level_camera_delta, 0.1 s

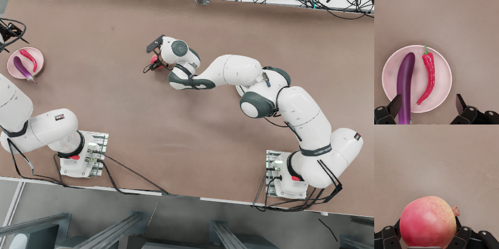R -157 1111 667, -39 86 33, 71 5 70, 77. L -871 994 690, -1 100 4, 70 -2 72, 89. Camera 1136, 1 96 26, 100 -1 0

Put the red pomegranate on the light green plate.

R500500500500500500460 L502495494498500501500
